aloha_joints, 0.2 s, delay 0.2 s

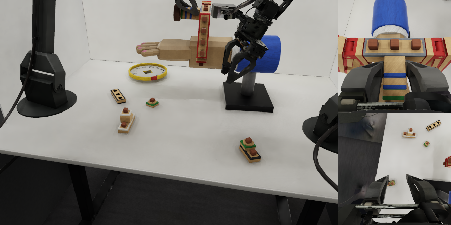R joints 28 -18 44 29 60 -84, 180 -93 221, -10 43 -90, 98 18 -3, 52. L joints -15 18 -11 -46 71 82, 445 33 315, 6 -71 -70, -100 -6 -1, 31. Camera -451 -73 476, 84 17 -52, 20 -98 0
[-0.259, 0.321, -0.189, -0.801, 1.243, 1.438, 0.45, 0.494, -0.315, 0.768, 0.499, 1.041, -1.473, 0.77]

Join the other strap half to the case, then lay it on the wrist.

[-0.255, 0.358, -0.212, -0.800, 1.253, 1.442, 0.00, 0.494, -0.315, 0.768, 0.499, 1.041, -1.473, 0.78]
